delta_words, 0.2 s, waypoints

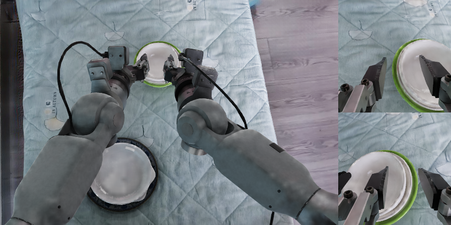R 23 1122 559, -12 65 75, 97 24 -5, 41. L -79 1123 565, 20 65 73, 97 -24 -5, 41. Camera 1208, 0 94 35, 100 0 0

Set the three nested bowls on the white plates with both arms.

R right 0 open 1 L right 1 down 1 tipaway 0 open 1
